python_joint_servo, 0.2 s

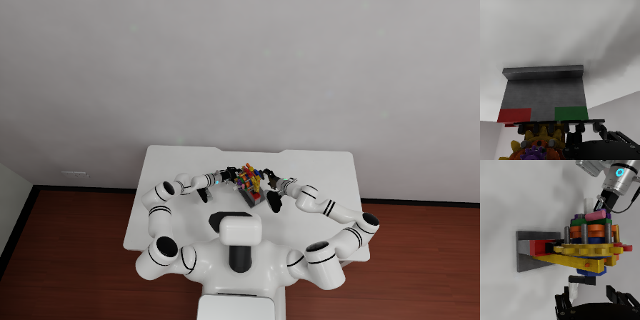R joints 33 80 51 109 37 -49 124, 432 -105 197, 58 38 -72, 59 41 70, 61. L joints -63 -97 15 -40 117 36 -218, 495 26 112, 47 -71 -53, 83 56 0, 35. Camera -157 -18 1373, 50 3 -87, 4 -100 -2
right.servo_j([0.569, 1.391, 0.894, 1.900, 0.637, -0.858, 2.169])
right.gripper.move(0.061)
left.servo_j([-1.102, -1.690, 0.260, -0.696, 2.037, 0.631, -3.811])
left.gripper.move(0.035)

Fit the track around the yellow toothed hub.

right.gripper.move(0.062)
left.servo_j([-1.098, -1.698, 0.267, -0.676, 2.042, 0.647, -3.831])
left.gripper.move(0.050)
